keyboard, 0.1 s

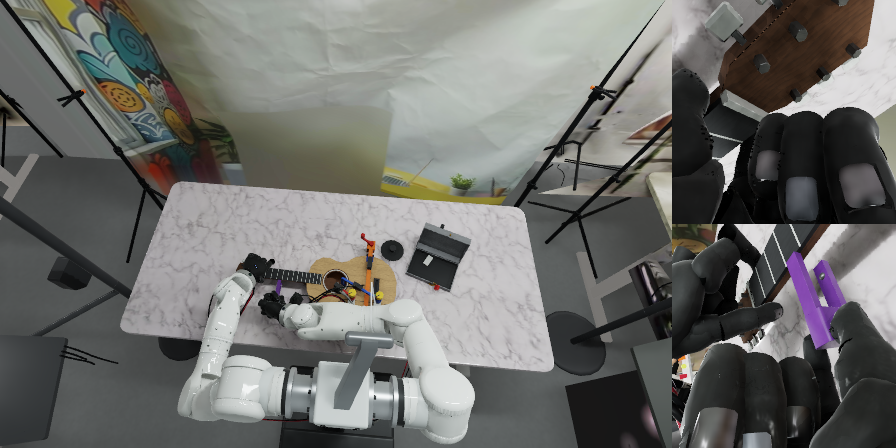R -220 1341 451, 6 87 49, 99 0 -12, 16, tips 23 -140 205, 32 -149 188, 12 -122 113, 25 -126 115, 25 -115 98. L -285 1351 557, 10 99 -2, 13 0 99, 40, tips -20 141 194, -9 184 198, -9 130 109, -4 126 98, 9 126 85. Camera 1416, 0 87 50, 100 0 0

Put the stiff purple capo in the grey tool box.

R> d1 r8 s2 x16 L> z12
